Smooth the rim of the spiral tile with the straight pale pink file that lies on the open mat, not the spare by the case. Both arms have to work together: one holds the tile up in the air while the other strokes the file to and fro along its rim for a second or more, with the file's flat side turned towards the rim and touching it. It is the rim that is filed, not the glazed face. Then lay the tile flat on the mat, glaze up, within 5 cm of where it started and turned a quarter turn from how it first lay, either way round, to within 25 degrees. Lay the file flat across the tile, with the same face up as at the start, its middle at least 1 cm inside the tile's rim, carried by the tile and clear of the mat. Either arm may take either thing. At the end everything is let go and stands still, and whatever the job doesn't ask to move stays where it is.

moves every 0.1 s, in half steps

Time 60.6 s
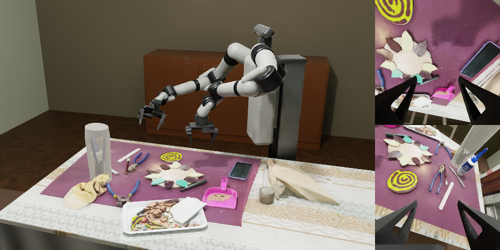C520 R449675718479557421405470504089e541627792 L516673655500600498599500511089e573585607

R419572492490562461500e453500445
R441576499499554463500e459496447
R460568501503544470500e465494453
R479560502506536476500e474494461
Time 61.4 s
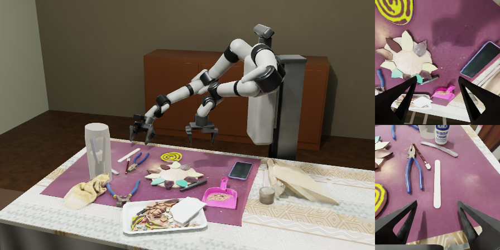C520 R437694718464567435412499547089e531626779 L516673655500600498599500511089e573585607

R502508507
R502508507
R502506507
R503508506
R502506504
R502506504
R503504503
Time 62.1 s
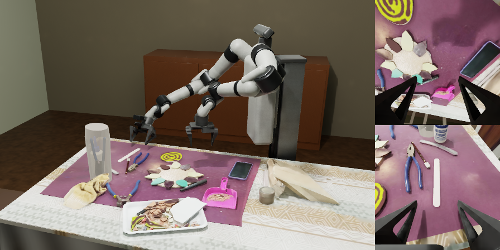C520 R437695718464567435412499548089e531626779 L516673655500600498599500511089e573586607

hold
hold
L475502515499506501500
L448504531496514502500
L439506536496516502500
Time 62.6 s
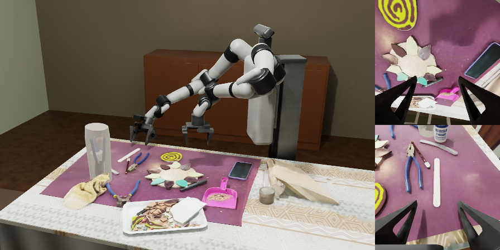C520 R437695718464567435412499548089e531626779 L510674659499600497600501505089e567588609

L439506538496518502500
L439508538494518500500e439510533
L447508535496516502500e447506532
L446510537496518502495
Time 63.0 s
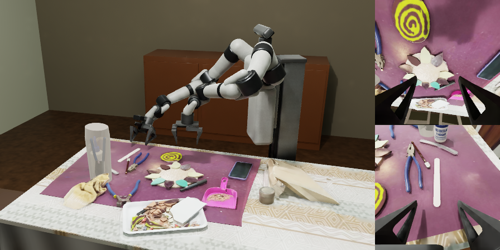C520 R437695718464567435412499548089e531626779 L498675666497600493600502493088e556591615

L443516537494520500495
L454514531496516499500
L457516531497518500500
L446522531494520500500
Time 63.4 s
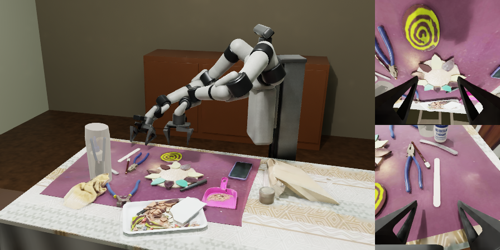C520 R437695718464567435412499548089e531626779 L489678672496600491598502482085e549594620

L458518524494514500500
L464522529496516502500
L455532529496522502500
L453542527493524502495
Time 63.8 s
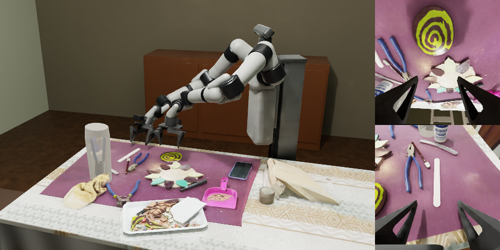C520 R437695718464567435412499548089e531626779 L478683677492599487595504467083e542598627

L465546528493522499495
L481530517496514499500
L490530510496512499500
L487534505494514500500
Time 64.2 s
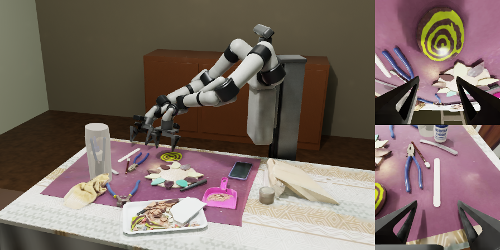C520 R437695718464567435412499548089e531626779 L473689681490598485590502457080e538602633

L490538504496514499500
L493526507499510499500
L493520504499508501500
L496518502497508503500
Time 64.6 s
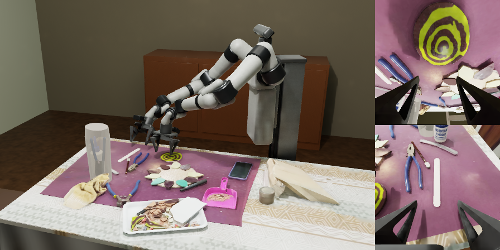C520 R437695718464567435412499548089e531626779 L472694682489598484587501451080e537605635

L497520500499508501500
L499518499499506501500
L496514499499504501500
L497514500497506500500
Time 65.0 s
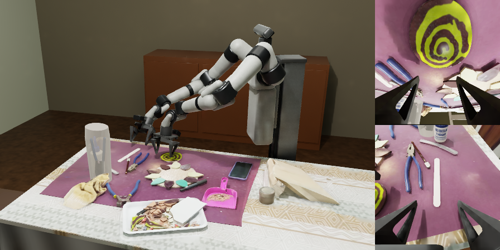C520 R437695718464567435412499548089e531626779 L472696682488598483585501448080e537606635

L497514500497506500500
L499514501499506501500
L499512499
L500508497
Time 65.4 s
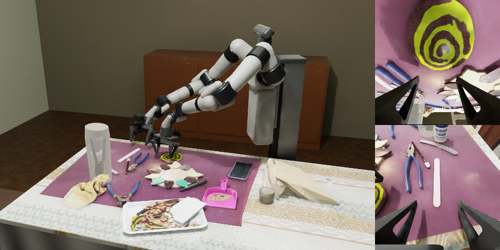C520 R437695718464567435412499548089e531626779 L472698682488598483584501445080e537607636

L498506496
L499504499
L499504499
L497504497
L499504499
hold
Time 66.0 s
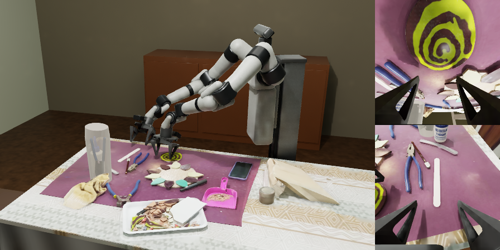C520 R437695718464567435412499548089e531626779 L471698682487598482584501445080e537607636

hold
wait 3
R497506494500500500486 L501504499
R494510489500500500486 L501508499
R493510485500500500493 L501510499
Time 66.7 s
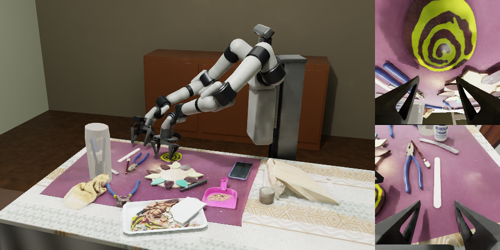C520 R437697717465568435412500548075e530626778 L471699682487598482583501445080e537607636

R493508487500498500485 L501510499
R494506492499498501485 L501508499
R494506494499500501493 L501508499
R494508494 L501506499
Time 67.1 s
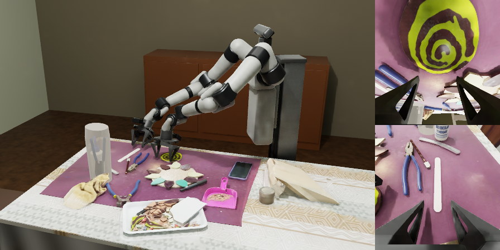C520 R436698715464568435412499548059e529627775 L472701681487598482583501445080e537608636

R497508497
R499508499500500500485 L500504500
R497508500500500500485 L500504500
R497508497499498501493 L500506500
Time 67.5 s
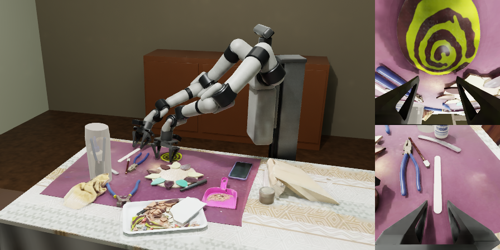C520 R436700715464568436412499548043e529628774 L472702681487598482583501445080e537609637

R499508499 L500506500
R500510500 L501506499
R499508499
R499508499 L500504500
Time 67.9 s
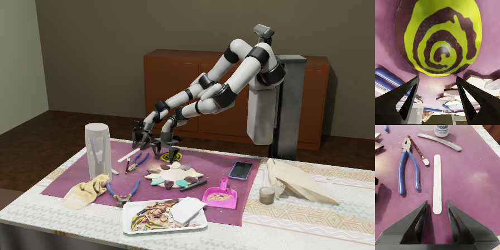C520 R435702715464568436412499547044e529628773 L472703681487598482583501445080e537609637

R500506497 L500504500
R500508500 L500506500
R500508500 L500506500
R500508500
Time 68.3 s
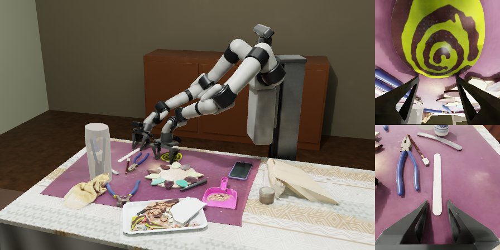C520 R435703715464567435412498547044e529629772 L472704681487598482583501445080e537610637

R501510499
R503510500
R504510501
R504510501
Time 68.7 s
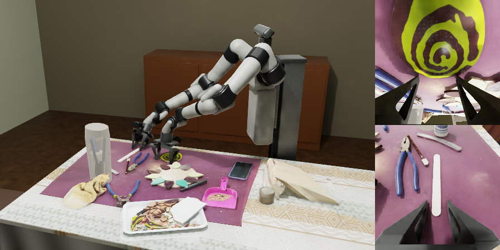C520 R435703715464567435412498547044e528629771 L472704681487598482583501445080e537610637

R506508500
R506510500
R504508501
R506508500
R506508500
R504508501
R504508501
R506508500
R506508500
R504508501
R504506501
R504506501
R504506501501500499493 L503498506
R504506501500500497493 L506496508
R504506501501502499489 L512496517
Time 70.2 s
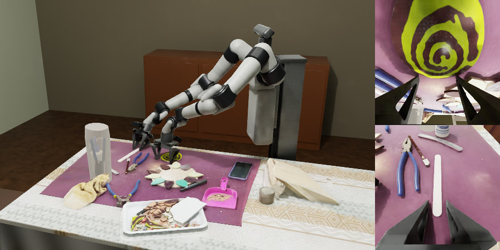C520 R435703714465567434411499546036e529629771 L472704681487598482583501445080e537610637

R503504503501502499492 L516498524
R502504504501502499489 L518498528
R502504507501502499493 L519498532
R500500500500500500500 L500500500500500500500
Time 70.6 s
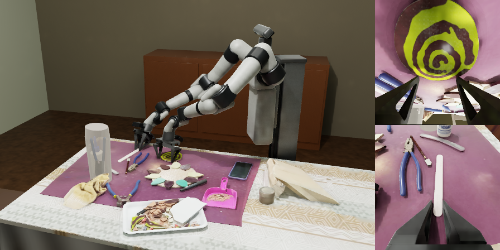C520 R436703714466567434411500546023e529630772 L474704684486597482583502445080e536610638

R500500500 L500500500
hold
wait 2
L504498504
L507498510
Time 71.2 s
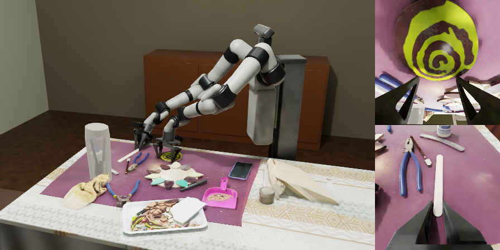C520 R436703714466567434411500546023e529630772 L474704684486597482583502444080e536610638

L512498517
L518498525
L521500531
L521500528
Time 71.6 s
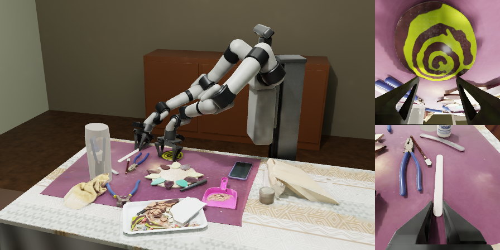C520 R436703714466567434411500546023e529630772 L476704688485597482583502445080e536611639

L521500528
L523500528
L522500526
L522500526
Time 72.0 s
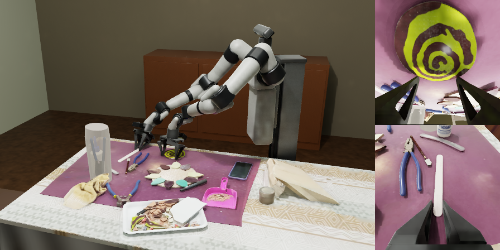C520 R436703714466567434411500546023e529630772 L478704692485597482583502445080e535611640

L522500526
L522500526
L522500526
L522500526
